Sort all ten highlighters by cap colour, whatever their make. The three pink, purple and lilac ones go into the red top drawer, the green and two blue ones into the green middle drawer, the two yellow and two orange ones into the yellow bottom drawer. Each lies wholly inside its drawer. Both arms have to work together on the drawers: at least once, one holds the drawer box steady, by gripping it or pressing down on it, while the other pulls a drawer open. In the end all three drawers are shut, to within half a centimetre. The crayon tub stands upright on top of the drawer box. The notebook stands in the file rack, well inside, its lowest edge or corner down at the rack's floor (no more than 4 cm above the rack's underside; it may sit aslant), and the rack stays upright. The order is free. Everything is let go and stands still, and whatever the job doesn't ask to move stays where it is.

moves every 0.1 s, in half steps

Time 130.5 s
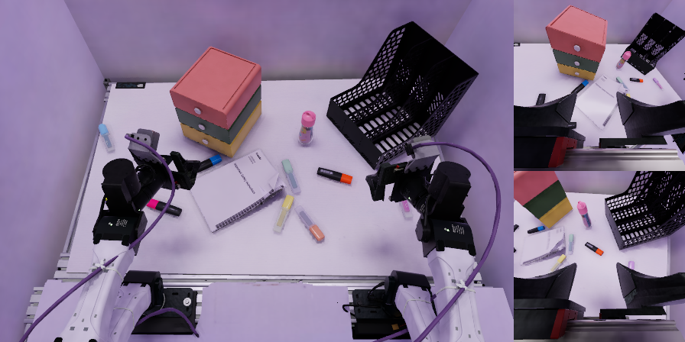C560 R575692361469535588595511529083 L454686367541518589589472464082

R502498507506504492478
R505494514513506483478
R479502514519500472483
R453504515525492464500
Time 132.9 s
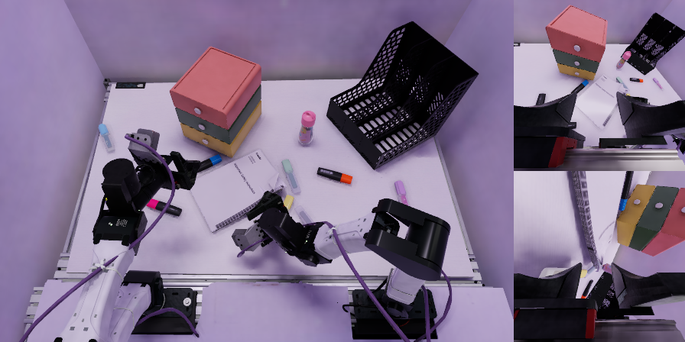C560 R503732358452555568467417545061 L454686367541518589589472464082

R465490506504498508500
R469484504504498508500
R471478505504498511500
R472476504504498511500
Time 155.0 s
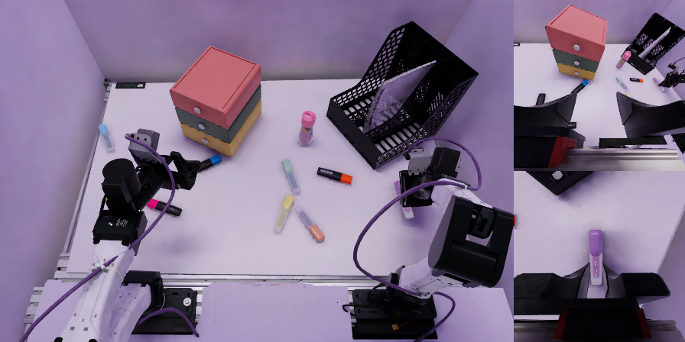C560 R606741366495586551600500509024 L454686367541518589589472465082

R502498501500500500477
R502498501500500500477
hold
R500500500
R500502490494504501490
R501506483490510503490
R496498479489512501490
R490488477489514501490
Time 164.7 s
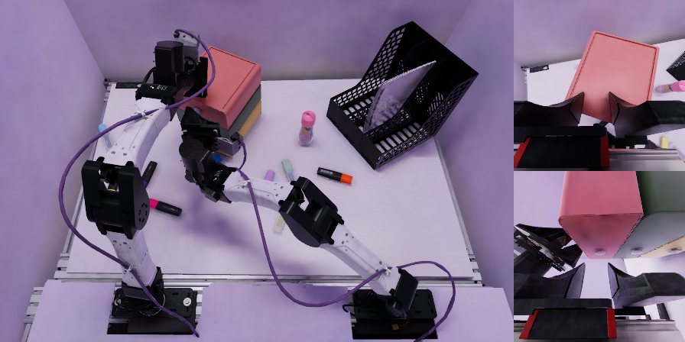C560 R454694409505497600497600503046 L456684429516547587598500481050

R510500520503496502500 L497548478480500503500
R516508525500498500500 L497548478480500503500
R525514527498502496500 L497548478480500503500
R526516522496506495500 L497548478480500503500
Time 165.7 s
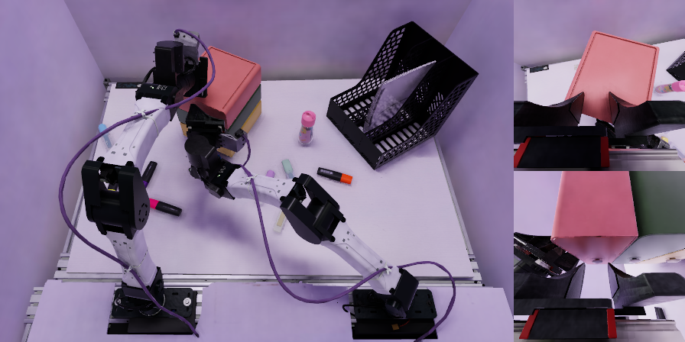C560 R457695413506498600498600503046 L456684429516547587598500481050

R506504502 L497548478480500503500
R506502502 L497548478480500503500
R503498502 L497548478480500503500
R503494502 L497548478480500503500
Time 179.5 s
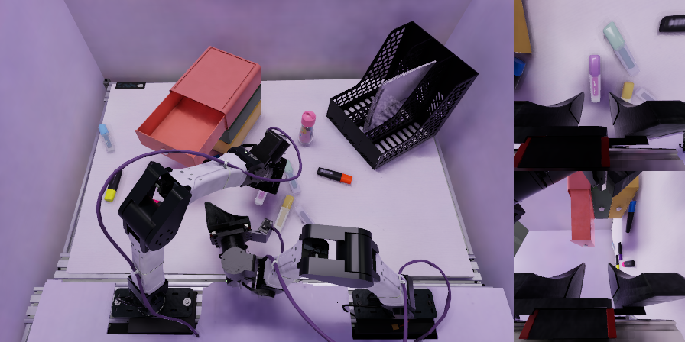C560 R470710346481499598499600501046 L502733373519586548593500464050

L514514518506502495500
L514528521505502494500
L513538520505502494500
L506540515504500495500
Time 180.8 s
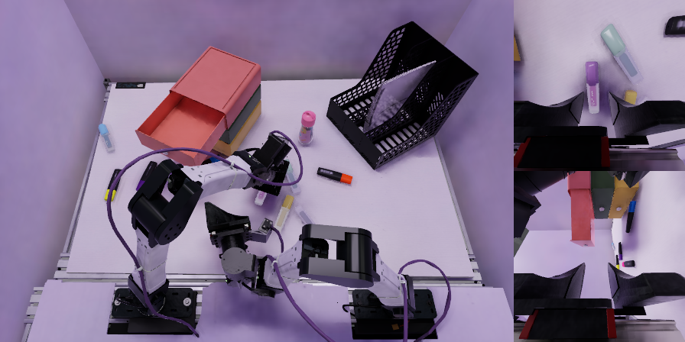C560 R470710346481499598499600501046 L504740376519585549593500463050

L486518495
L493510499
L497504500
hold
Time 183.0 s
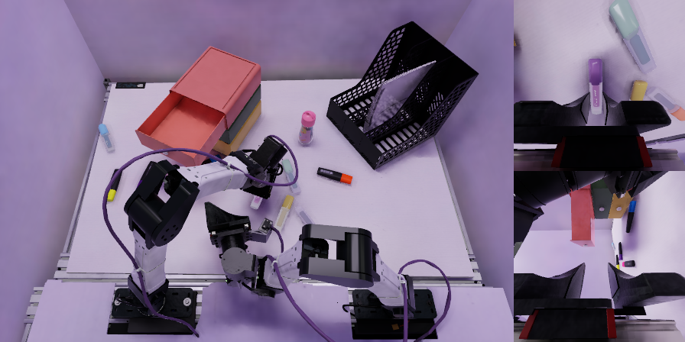C560 R470710346481499598498600501046 L499741372516589543593502463024

L467318477501518498490
L461296495511520493490
L448296498513522493490
L428316498508524496490
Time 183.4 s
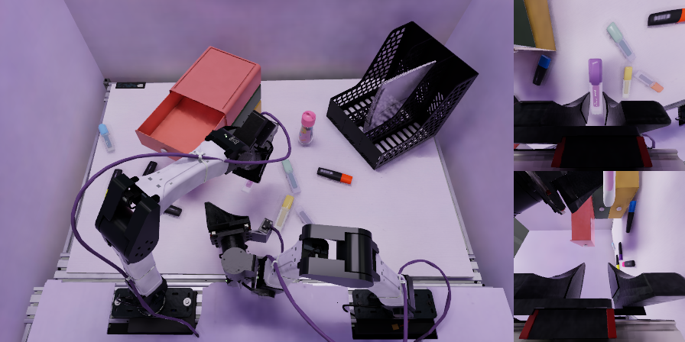C560 R470710346481499598498600501046 L494712372523586545590499456024

L418332498506524499490
L407344509500522500490
L401354514496520502490
L399370523496516502490
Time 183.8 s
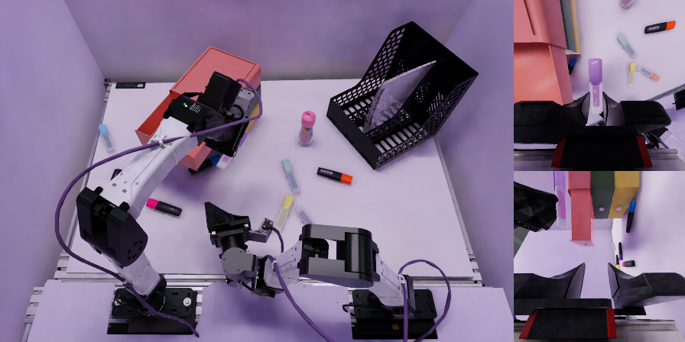C560 R470710346481499598498600501046 L479688378526584547588499452024

L403390531493514502490
L416438549498514503490
L426468567503514502490
L434510560504514501490
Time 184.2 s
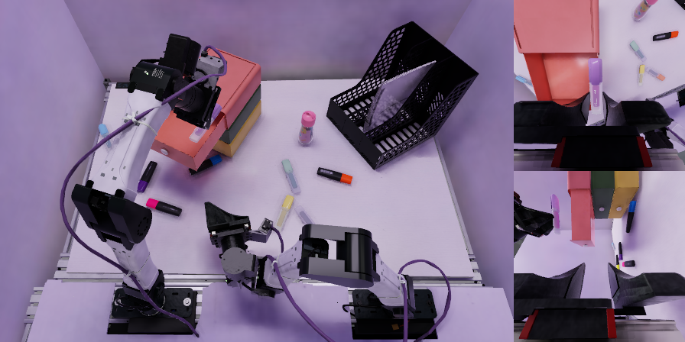C560 R470710346481499598498600501046 L464678388526584547588500452024

L443528554507512501490
L459540539508512499490
L476554532506510499490
L487548523507510501490
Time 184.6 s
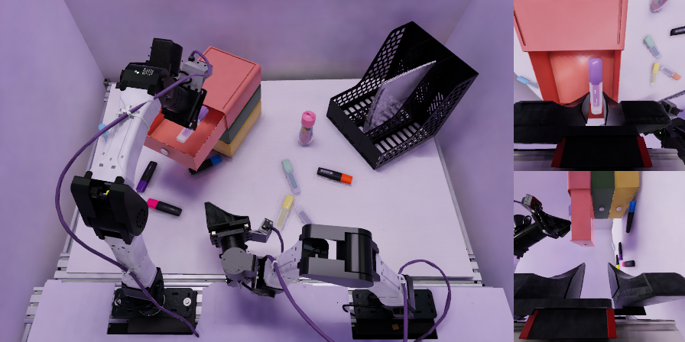C560 R470710346481499598499600501046 L455687393525586544587499452024

L494528521511508499490
L497518520514506498490
L498510516514502498490
L500508513514500498490
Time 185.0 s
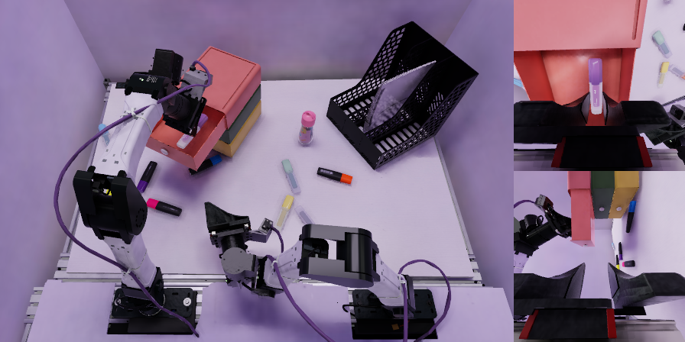C560 R470710346481499598499600501046 L454696394525587543587499451024

L500506510515500497490
L500502510515500497490
L498498509514500498490
L500496503510500497490
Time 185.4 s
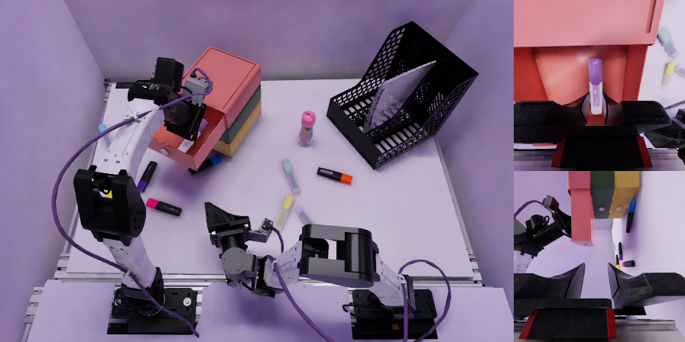C560 R470710346481499598499600501046 L453701395525587543587499451024

L501498493506500499490
L500492490
L500488490
L500488490
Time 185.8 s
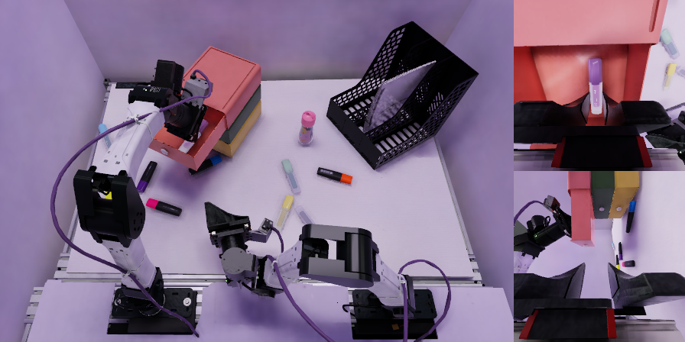C560 R470710346481499598499600501046 L453702395525586544587500451024

L500488490
L500488490
L500488490
L499488492
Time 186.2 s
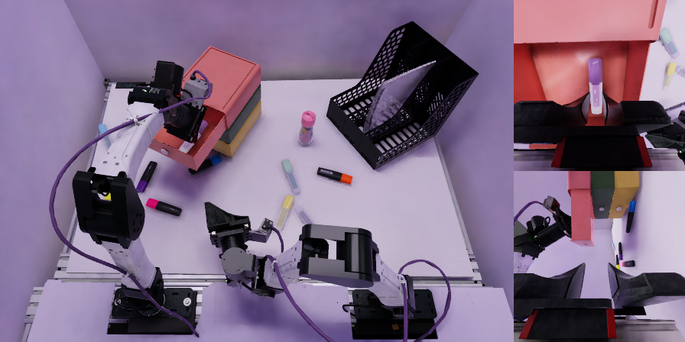C560 R470710346481499598499600501046 L453702394525586544587500451024

L501488496
L501490498
L501494498
hold
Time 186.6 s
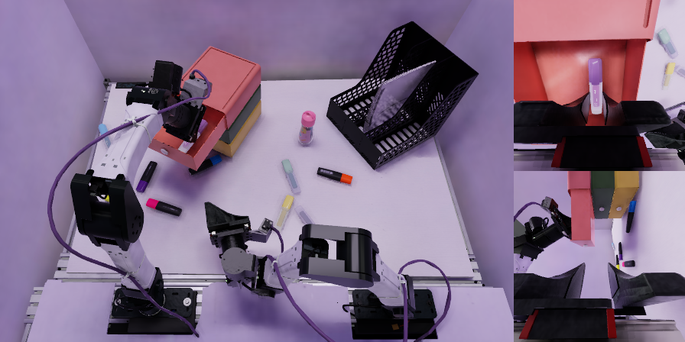C560 R470710346481499598499600501046 L453701393525586545587500451024

hold
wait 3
L500498503500500500526
L500498503500500500526
L500498503500500500525
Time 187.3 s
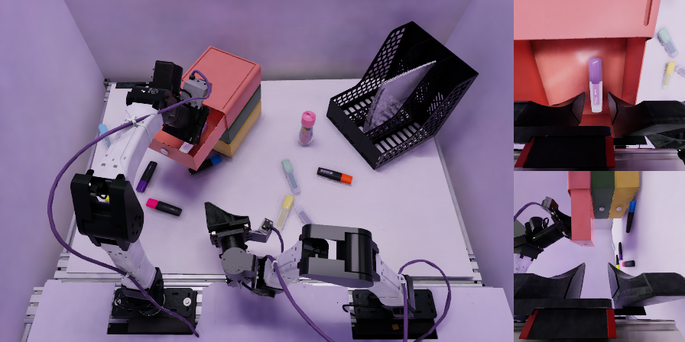C560 R470710346481499598499600501046 L453701393525586544587500451048

L500498503
L502498504
L502498504
L502498504
L499498504
L499498504
L503488490496506499500
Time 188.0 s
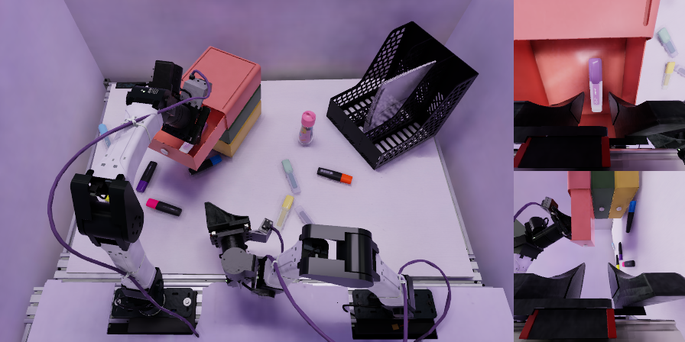C560 R470710346481499598499600501046 L453701393525586545587500451050

L504480472490510500500
L501446463489520501500
L497420455489528504500
L488406443495542506500
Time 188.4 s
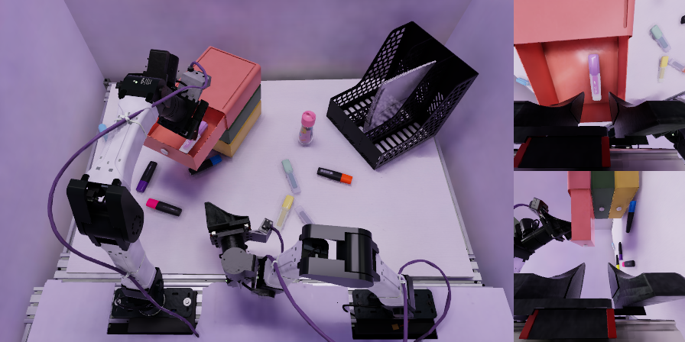C560 R470710346481499598499600501046 L453689391526586544584502446050

L478416430495552509500
L464460406495562514500
L453480391499568517500
L448508394513578520500
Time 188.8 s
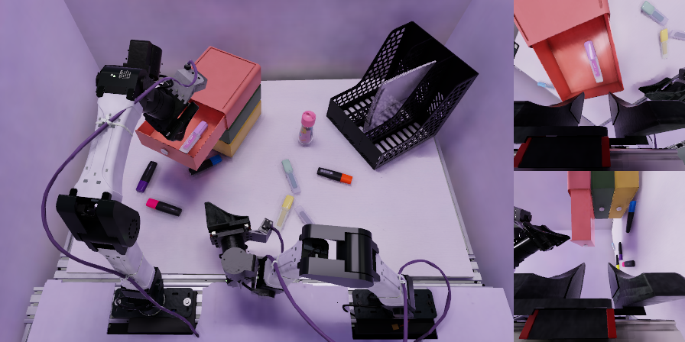C560 R470710346481499598499600501046 L447679381530587539568510427050

L447534401523588523500
L441580416518592532500
L435610437515592539500
L437636464507592543500
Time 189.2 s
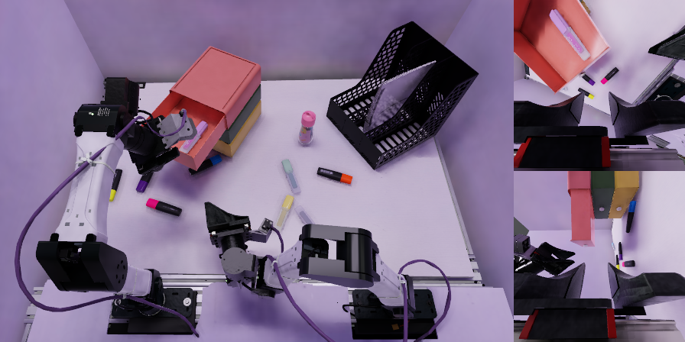C560 R470710346481499598499600501046 L437688365530589533534522409050

L438652482503592542500
L442660503501588541500
L443666514501584538500
L454654517498572532500
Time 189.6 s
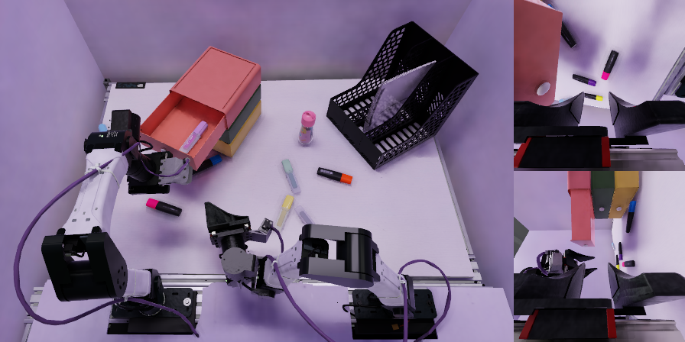C560 R470710346481499598499600501046 L429710362524595520493523403050

L459648517498560526500
L471626511498544516500
L480610503498534509500
L491584488492518501500
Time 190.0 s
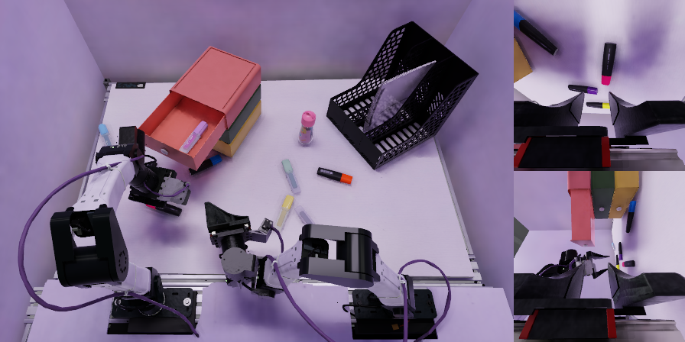C560 R470710346481499598499600501046 L425726365520597515472521406050

L501568473485506496500
L502550468484502495500
L503542467486500495500
L503536467486500495500
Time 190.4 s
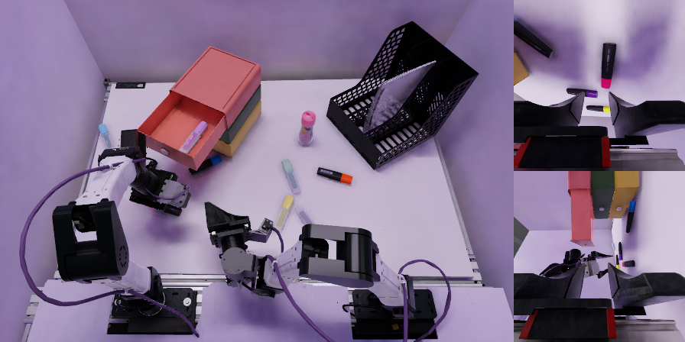C560 R470710346481499598499600501046 L425730365520597515470520407050

L503536467486500495500
L504534468486500495500
L504534468486500495500
L505530471486502495500
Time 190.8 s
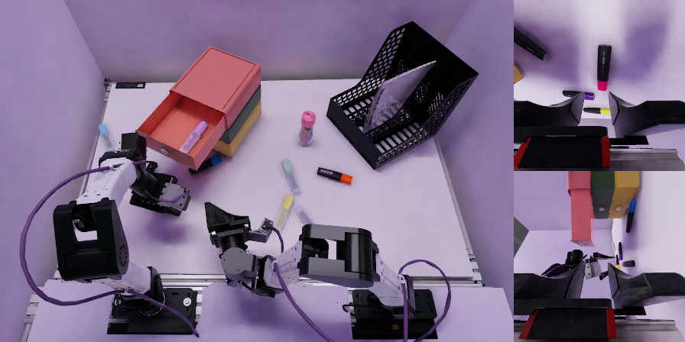C560 R470710346481499598499600501046 L425732362520597512471517406050

L505518481491502495500
L506506492
L505500496
L504500498
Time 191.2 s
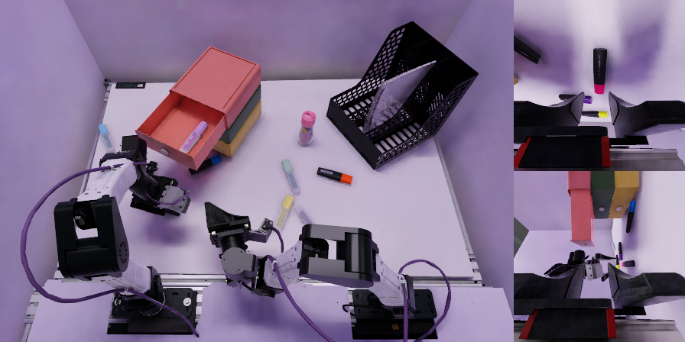C560 R470710346481499598499600501046 L425734361522597510470516406050

hold
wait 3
L501510508504502501500
L500518520509502502500
L501532521509504502500
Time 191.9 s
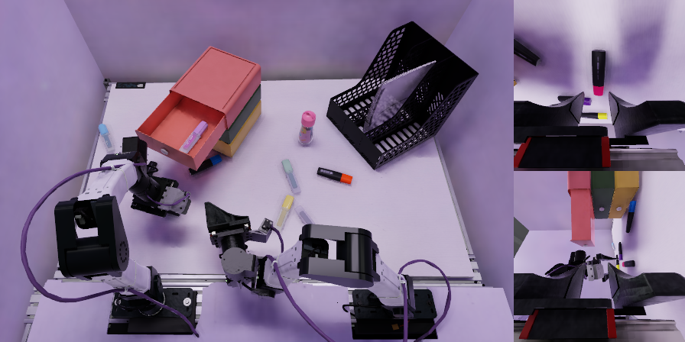C560 R470710346481499598499600501046 L425736361522597509470516406050

L501538521509504502500
L503534520509504502500
L503528515507504501500
L504518508504502501500
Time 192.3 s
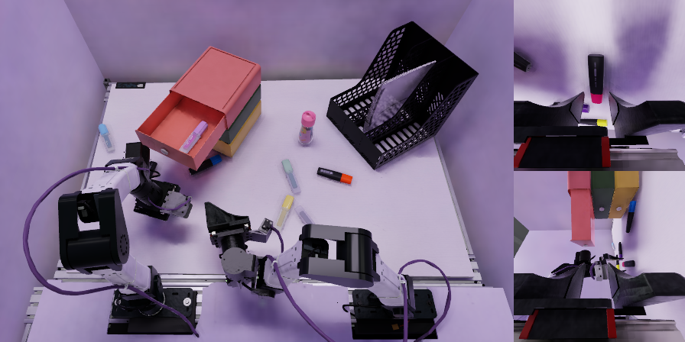C560 R470710346481499598499600501046 L425741361522597509469515406050

L506514499500502500500
L506508499
L503504502
L502502504
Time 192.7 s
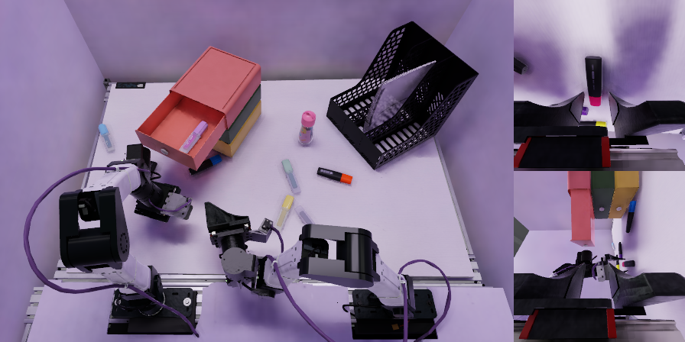C560 R470710346481499598499600501046 L426742360523597508469515406050

L504500505
L504500505
L504500505
L504500505
L504500505
L502500504
hold
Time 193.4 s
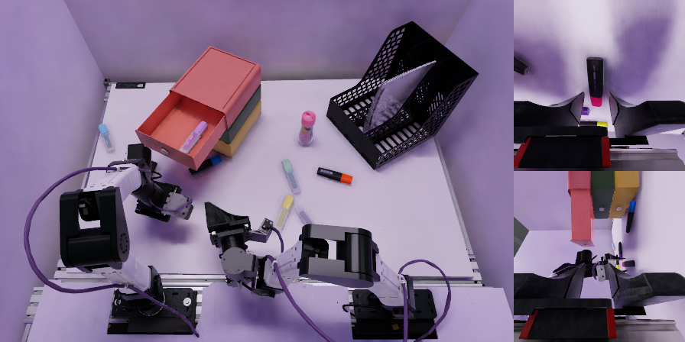C560 R470710346481499598499600501046 L426742361523597508468515406050

hold
hold
hold
L498502499500498500460
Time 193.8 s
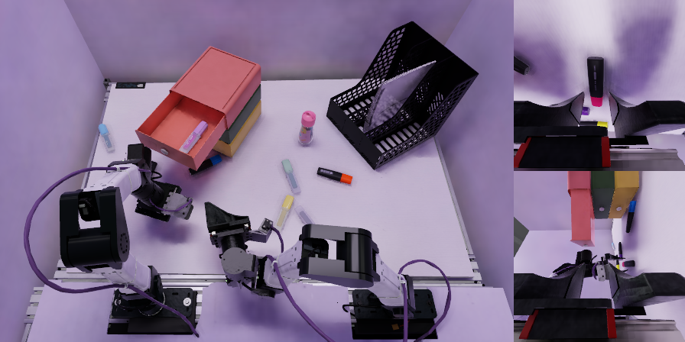C560 R470710346481499598499600501046 L426742361523597509468516406045

L498500499500498500460
L500500500500498500461
L500500500500500500474
L500500500500500500474
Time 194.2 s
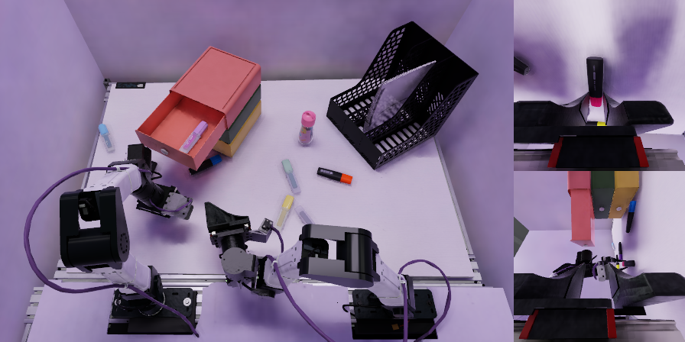C560 R470710346481499598499600501046 L426743361523597509468516406026

L500500500500500500474
L499500504
L500500510504500501490
L501502496497500500490
L502504484493502499490
L502498481493502499490
L502492481493502499490
L502482481491500498490
L500470480491498498490
L500458480491494498490
L500446487494490498490
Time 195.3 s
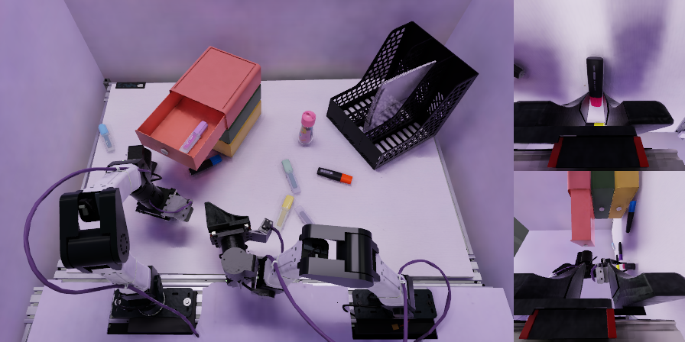C560 R470710346481499598499600501046 L426742357523597503469511406026

L500434500500488497490
L501428506502486497490
L505410504502478494490
L507392498502472491490
